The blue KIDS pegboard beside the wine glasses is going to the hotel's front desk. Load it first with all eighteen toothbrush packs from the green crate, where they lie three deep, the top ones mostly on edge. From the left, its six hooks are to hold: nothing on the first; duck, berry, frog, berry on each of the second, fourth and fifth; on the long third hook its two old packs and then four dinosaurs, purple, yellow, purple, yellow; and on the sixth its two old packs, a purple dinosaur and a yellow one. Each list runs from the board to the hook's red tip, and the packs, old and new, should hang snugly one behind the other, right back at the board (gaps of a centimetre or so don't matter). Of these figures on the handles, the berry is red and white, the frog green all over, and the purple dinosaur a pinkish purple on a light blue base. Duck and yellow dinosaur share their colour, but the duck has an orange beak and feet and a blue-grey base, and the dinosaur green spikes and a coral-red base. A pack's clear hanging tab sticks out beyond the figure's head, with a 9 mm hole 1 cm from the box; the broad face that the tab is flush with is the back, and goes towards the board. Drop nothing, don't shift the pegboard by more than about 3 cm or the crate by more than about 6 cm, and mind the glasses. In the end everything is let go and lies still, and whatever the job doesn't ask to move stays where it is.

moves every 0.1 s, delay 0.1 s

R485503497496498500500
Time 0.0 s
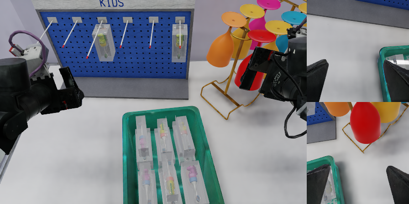C550 R564612367505545589596521484090 L436619367512546588598480497090

R471505493493496500500
R459506491490494500500
R457501490490495500500
R462497490491498500500
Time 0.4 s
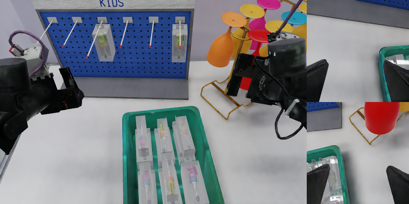C550 R550616364496555583598519492090 L436619367512546588598480497090

R464497490492499499500
R464499490492499498500
R464501490492499497500
R464500490492499496500
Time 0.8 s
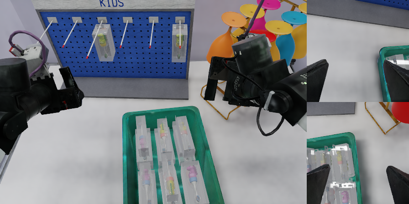C550 R538618362492563578598517497090 L436619367512546588598480497090

R464500490493499495500
R464499490493499494500
R465500490494500494500
R465500491494499493500
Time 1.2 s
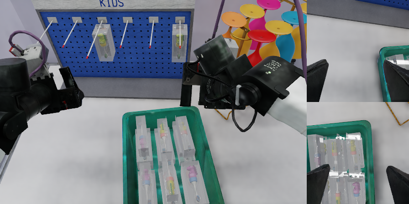C550 R522620359489571570599512503090 L436619367512546588598480497090

R465501491495499493500
R468500491496499492500
R480498493498501494500
R485498495499501494500
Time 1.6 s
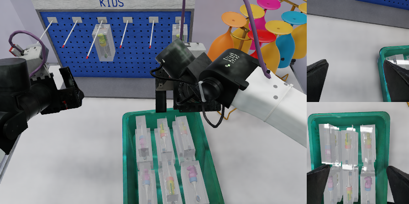C550 R510623356489576564599507508090 L436619367512546588598480497090

R490496497500502494500
R488494498501501495500
R488496497501501495500
R492497497501501495500
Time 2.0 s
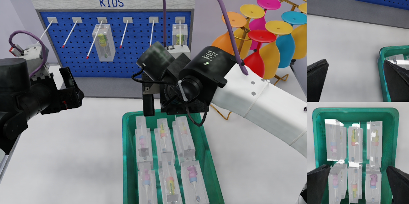C550 R504623355491578562599504510090 L436619367512546588598480497090

R495495499502502496500
R496494500502502496500
R497494501503501496500
R496494501502501496500
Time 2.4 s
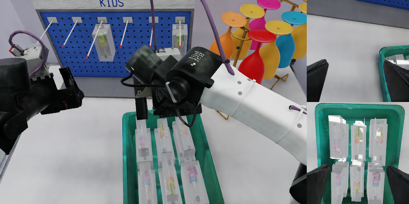C550 R501624354492579561599502511090 L436619367512546588598480497090

R497495501502501496500
R499494501503502497500
R502494501503502498500
R504493501503502498500
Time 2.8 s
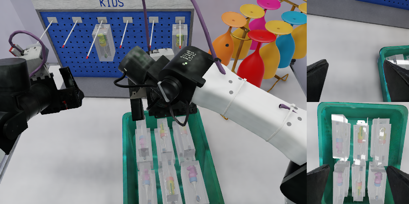C550 R499625354492579560599501512090 L436619367512546588598480497090

R504493502503502498500
R504493502503502498500
R504493503503502498500
R503493503503502499500
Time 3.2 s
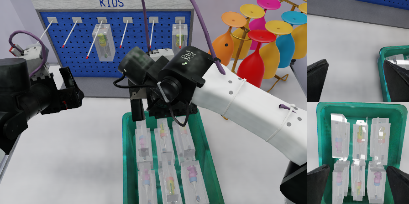C550 R500623354493579561599500511090 L436619367512546588598480497090

R502496502502502499500
hold
hold
hold
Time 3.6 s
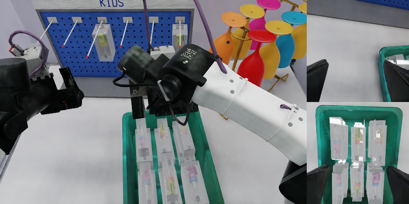C550 R500623354495578563600498510090 L436619367512546588598480497090

hold
hold
hold
R496507487499500500468
R492515475497500500468
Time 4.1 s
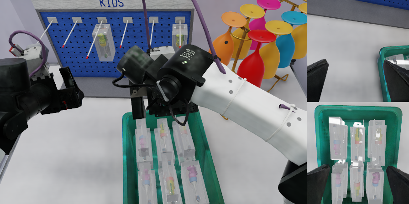C550 R500623354496578562600498509082 L436619367512546588598480497090

R490520466496501500477
R492525460495501499500
R495522460495503500500
R497520462495504500500
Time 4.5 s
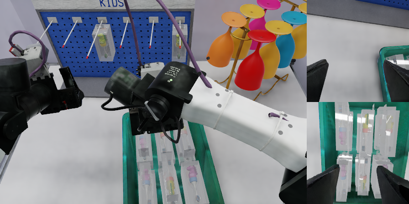C550 R494631342496581558599497511058 L436619367512546588598480497090

R498518461495504501500
R499518461495504501500
R500520462495504500500
R500519462495504500500
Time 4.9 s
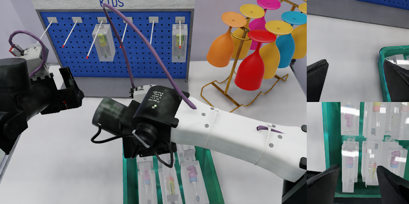C550 R491637331497584555599497510058 L436619367512546588598480497090

R500518465496504500500
R501518468496504500500
R503517473496503499500
R504517480496503499500
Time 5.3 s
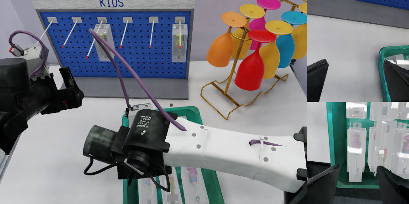C550 R488641322496585553600499509058 L436619367512546588598480497090

R505517485496503498500
R506518488496502498500
R504517489497501498500
R504517489497501498500
